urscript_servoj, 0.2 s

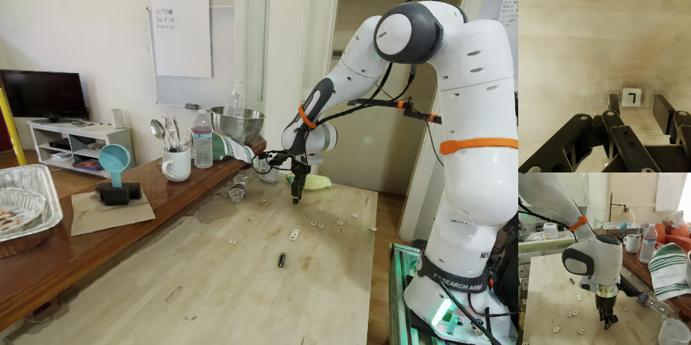R joints -13 18 -20 -132 13 150 135, 435 -297 26, 0 0 -100, 2 -100 0, 39. Camera 224 637 525, 34 -86 -39, -92 -39 4
servoj([-0.2276, 0.3136, -0.3569, -2.3079, 0.2195, 2.6098, 2.3536])
rq_move(143)

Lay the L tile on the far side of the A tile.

servoj([-0.2325, 0.3333, -0.3491, -2.3100, 0.2360, 2.6302, 2.3502])
rq_move(145)
